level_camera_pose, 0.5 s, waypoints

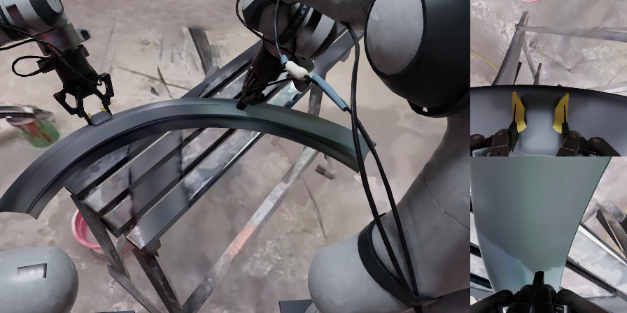R 41 596 657, -43 90 -8, 6 -5 -100, 0. L -330 619 621, 29 90 -32, 78 -3 63, 52. Camera 1602, 3 78 63, 100 -4 0
R510649414457590492506495400000 L418655405529590468578497563052

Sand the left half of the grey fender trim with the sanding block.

R512653412459590489509493401000 L424655408528587460581500558011
